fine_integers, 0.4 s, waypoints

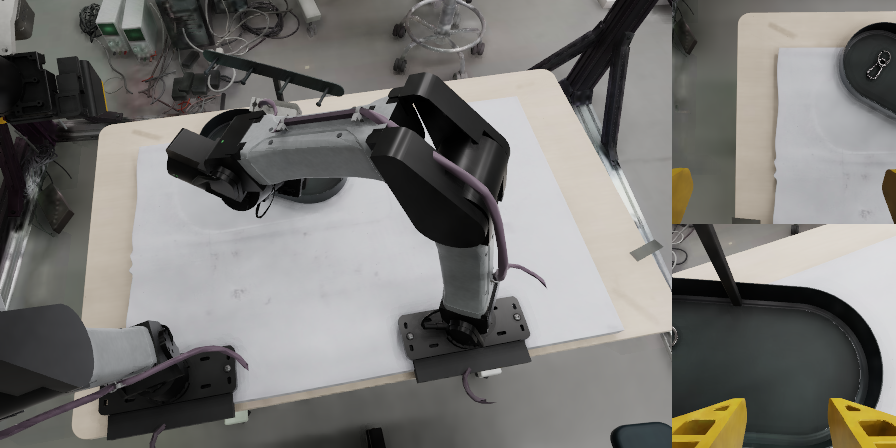R 301 4 108, 67 -35 -65, -42 -91 5, 38. L 274 273 309, 47 1 -88, 0 -100 -1, 94. Camera -124 -2 696, 44 -8 -89, -17 -99 0
30144,449,10805,26133,-5476,11830,3842,27440,27253,30942,-30370,-36,-7661,9399

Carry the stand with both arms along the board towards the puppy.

27393,-4670,10412,26331,-5991,11584,3762,28438,26783,29576,-30365,-25,-7676,8724
